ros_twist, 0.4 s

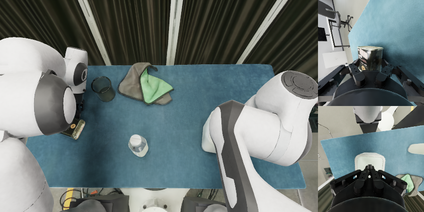R 304 -272 234, -1 1 -100, 13 99 0, 1. L 387 387 39, -70 21 -68, 65 -20 -73, 74. Camera 124 -21 869, 39 1 -92, 3 -100 0

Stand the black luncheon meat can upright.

right_twist: {linear: {x: 0.000, y: 0.000, z: 0.000}, angular: {x: 0.00, y: 0.00, z: 0.00}}
right_gripper: {position: 0.000}
left_twist: {linear: {x: 0.000, y: 0.000, z: 0.000}, angular: {x: 0.00, y: 0.00, z: 0.00}}
left_gripper: {position: 0.074}
